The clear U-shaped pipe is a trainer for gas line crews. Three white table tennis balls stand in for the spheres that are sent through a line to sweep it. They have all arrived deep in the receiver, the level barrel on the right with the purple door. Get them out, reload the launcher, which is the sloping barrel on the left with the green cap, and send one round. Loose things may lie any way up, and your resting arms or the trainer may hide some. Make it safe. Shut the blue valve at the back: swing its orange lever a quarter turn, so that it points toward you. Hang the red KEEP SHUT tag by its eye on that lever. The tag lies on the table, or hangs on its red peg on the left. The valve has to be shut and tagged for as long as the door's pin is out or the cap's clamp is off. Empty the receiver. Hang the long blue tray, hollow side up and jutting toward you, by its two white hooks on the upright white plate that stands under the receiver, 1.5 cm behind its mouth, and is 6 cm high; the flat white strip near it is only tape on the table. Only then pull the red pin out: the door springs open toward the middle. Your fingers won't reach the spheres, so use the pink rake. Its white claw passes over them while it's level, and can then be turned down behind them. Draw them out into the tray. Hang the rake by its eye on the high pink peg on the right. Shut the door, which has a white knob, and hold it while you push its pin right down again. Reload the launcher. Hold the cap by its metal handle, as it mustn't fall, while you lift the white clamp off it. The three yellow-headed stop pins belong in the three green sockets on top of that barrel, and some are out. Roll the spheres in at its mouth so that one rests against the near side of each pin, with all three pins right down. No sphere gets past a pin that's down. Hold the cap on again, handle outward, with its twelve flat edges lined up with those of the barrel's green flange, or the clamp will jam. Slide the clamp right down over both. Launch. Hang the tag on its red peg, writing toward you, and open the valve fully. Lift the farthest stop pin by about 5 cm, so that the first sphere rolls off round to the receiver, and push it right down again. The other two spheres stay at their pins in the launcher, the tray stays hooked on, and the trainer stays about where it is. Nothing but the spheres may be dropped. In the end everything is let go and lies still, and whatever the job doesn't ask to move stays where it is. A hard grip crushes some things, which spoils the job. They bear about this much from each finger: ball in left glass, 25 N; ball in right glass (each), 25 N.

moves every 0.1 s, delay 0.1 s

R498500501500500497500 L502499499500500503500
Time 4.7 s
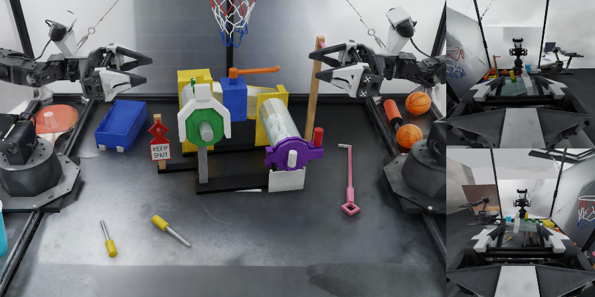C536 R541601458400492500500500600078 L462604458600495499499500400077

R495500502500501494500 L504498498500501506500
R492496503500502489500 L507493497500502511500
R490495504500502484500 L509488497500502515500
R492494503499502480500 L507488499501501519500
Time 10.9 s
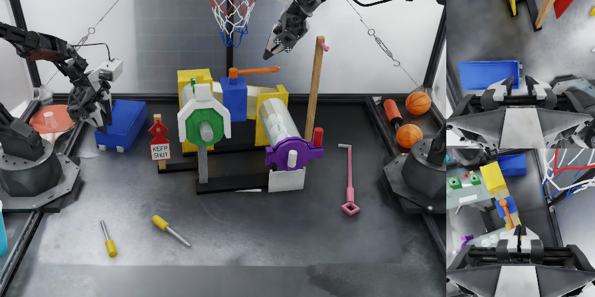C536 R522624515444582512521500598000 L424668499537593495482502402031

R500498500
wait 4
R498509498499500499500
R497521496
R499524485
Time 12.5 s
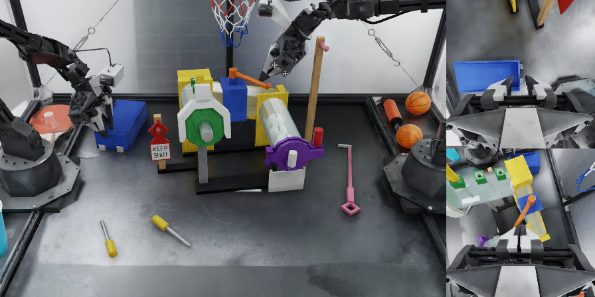C536 R517629494442581513521500598000 L424672500537593495482502402031

R481507483 L503513498
R482507487 L502510497
R484507489 L503508497
R486506491 L502507496
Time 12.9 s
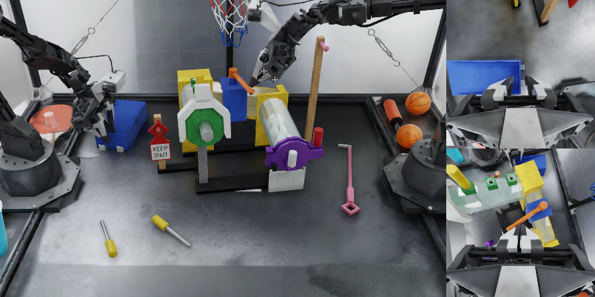C536 R512629489442581513521500598000 L424676500537593496483502401031

R488507492 L502505496
R489506493 L502503497
R490506493 L502502497
R491507494 L501501496
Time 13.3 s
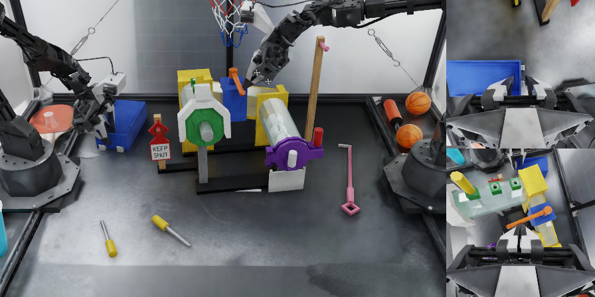C536 R508629487442581513521500598000 L425677500537593496483502401030

R494506495 L501501497499501500485
R495507495 L500501498498501501485
R497509495499499499500 L500501498499501501476
R498510496 L501501499500501500483
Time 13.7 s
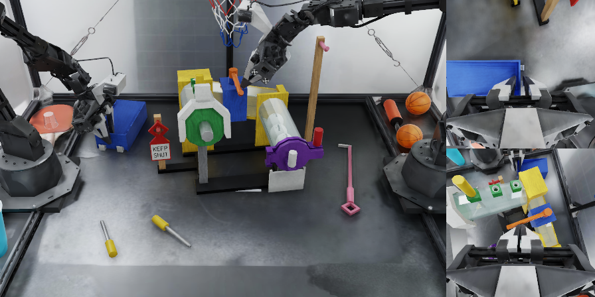C536 R507629487442581513521499598000 L424678500537593495483502401011

R498510496 L501500500500501500495
R498510496
R499511496
R500511496
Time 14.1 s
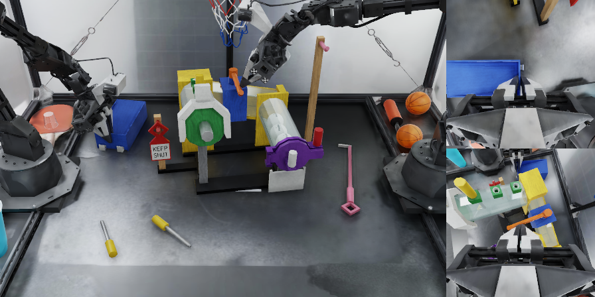C536 R507628487441580513521500598000 L424678500537593495483501401004

R500511496499499497500
R500511496499499497500
R500511496
R499511496
R500511496
R500511496
R500511496
R500511496
R500511496
R505501497 L500489501
R510490498 L498479501
R510476492495499499500 L497465495499503504497
R508458488491500503500 L495456488498506509497
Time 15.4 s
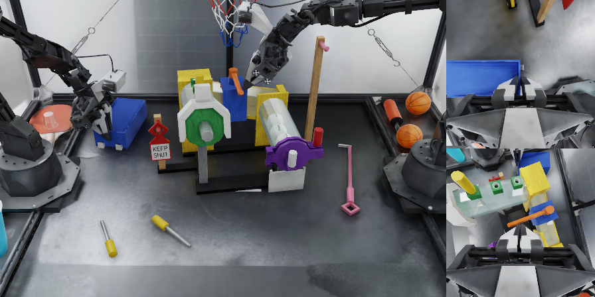C536 R509629486444583510520502598000 L424674499535593493482499402004

R505460480485500505514 L496457480498510514497
R504470476481499505509 L497463476499511517497
R502478473479499505510 L498467474501512519497
R502479472478500505500 L498468475503512519497
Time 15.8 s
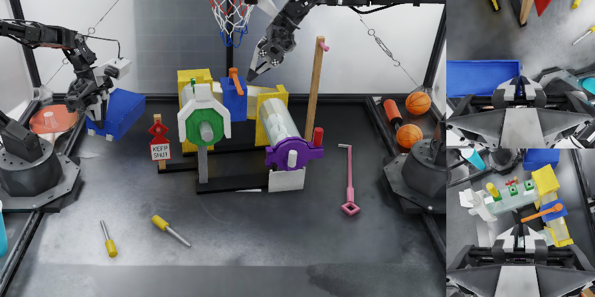C536 R510619477442581493519521596010 L422661491516598486473491404004

R501480472478500505507 L499469475506511519497
R502480471478499505505 L500469476508511518497
R502482471478499505508 L501470476511511517497
R504483471477499504506 L501471476513511515497
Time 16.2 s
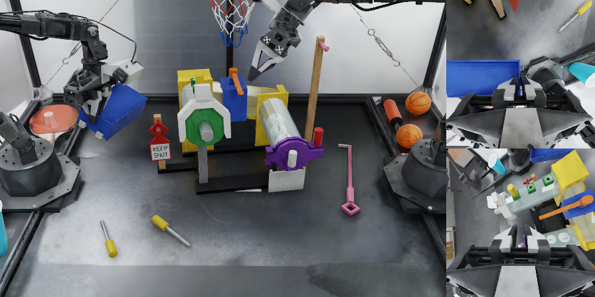C536 R510613465439572468515551585019 L421649480487599493462489408004

R504485471477499504508 L503471477516511513497
R504486471477499504506 L504471477517510512497
R504485471478499504508 L505473477518510509497
R504485471477499504506 L506474478519510508497
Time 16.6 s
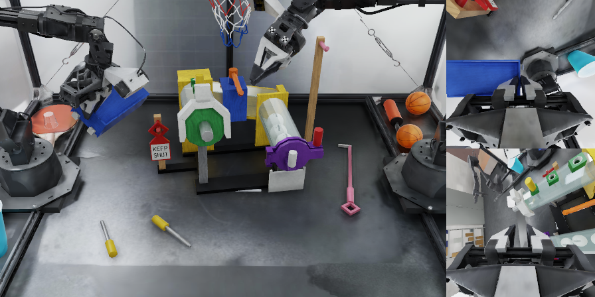C536 R511610456437560451512570570028 L421641472473596512453498412004

R504485470477499504507 L507475478520510505497
R504485469477499504500 L507476478521510503497
R504485467478498504500 L508476479521510500497
R505484467477498504500 L509477479521510498497
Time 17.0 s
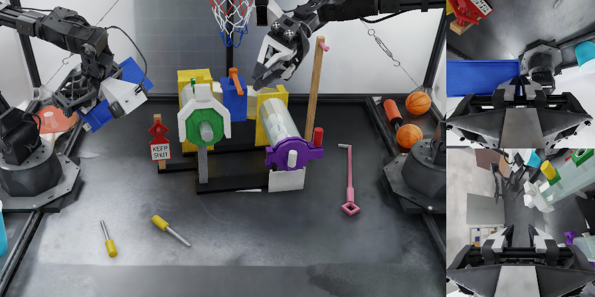C536 R511606446435542436509587548036 L422633463469587538442515420004

R505485467477498504500 L510478479520510496497
R504485468477498504500 L510478479520510494497
R503485468477498504500 L511479479519511491497
R503485468477498504500 L512480479518511490497
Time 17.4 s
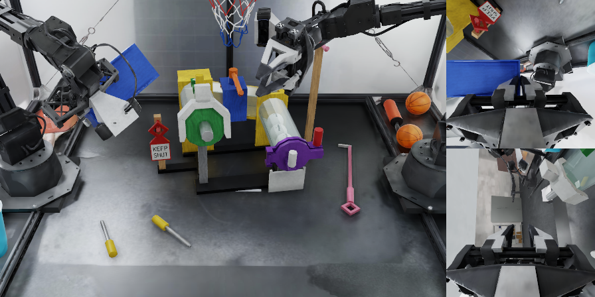C536 R512600433435517426504598519036 L425626454481574564432538437004

R497489467481499503500 L513481479517511488497
R490494467486499501500 L514481480516511487497
R492499478492499500500 L514481480515511485497
R497501490496499500500 L514482480514511484497
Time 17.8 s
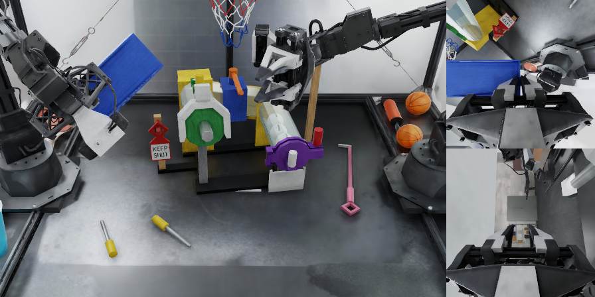C536 R510598422436501423501600501036 L429620447501561579430557457004

L515483479512512483497
L517483479511512482497
L518484479509513481497
L519484479508513480497
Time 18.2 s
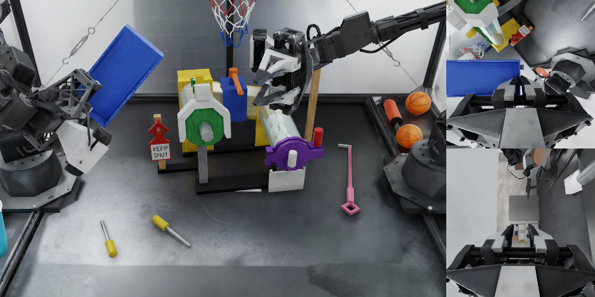C536 R510597422436500423501600499036 L434616439524547585436574477004

L520485479506513480497
L521486478505514480497
L523487478504514480497
L524488477503515479497
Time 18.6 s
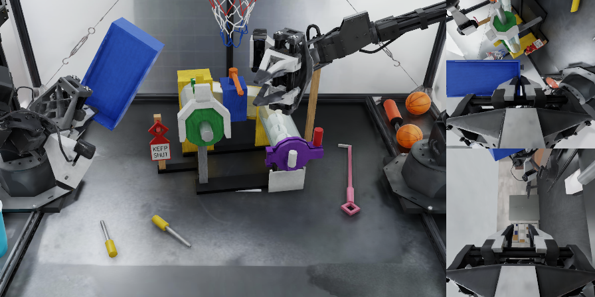C536 R510597422436500423500600499036 L440613432544535583448585492004

L527491477501515480497
L528493478501515480497
L532497479500515481497
L535499478500516481497
